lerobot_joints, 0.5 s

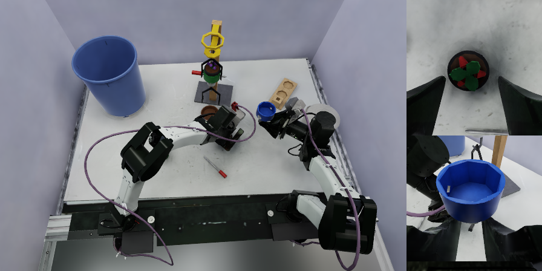R joints -9 59 24 27 -60 -7, 293 -207 204, 63 77 -7, 77 -63 0, 31. L joints -52 119 79 -12 -2 -3, 317 -77 30, 41 -45 -79, -74 -67 -1, 77. Camera -158 35 957, 47 -2 -88, -5 -100 0
{"right_j1.pos": -9.2, "right_j2.pos": 58.8, "right_j3.pos": 23.6, "right_j4.pos": 27.0, "right_j5.pos": -60.0, "right_j6.pos": -6.9, "right_grip.pos": 34, "left_j1.pos": -51.9, "left_j2.pos": 119.0, "left_j3.pos": 79.3, "left_j4.pos": -12.2, "left_j5.pos": -1.8, "left_j6.pos": -2.5, "left_grip.pos": 85}

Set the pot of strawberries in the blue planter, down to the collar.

{"right_j1.pos": -9.2, "right_j2.pos": 58.8, "right_j3.pos": 23.6, "right_j4.pos": 27.0, "right_j5.pos": -60.0, "right_j6.pos": -6.9, "right_grip.pos": 0, "left_j1.pos": -51.7, "left_j2.pos": 120.5, "left_j3.pos": 80.9, "left_j4.pos": -10.2, "left_j5.pos": -1.5, "left_j6.pos": -2.4, "left_grip.pos": 86}
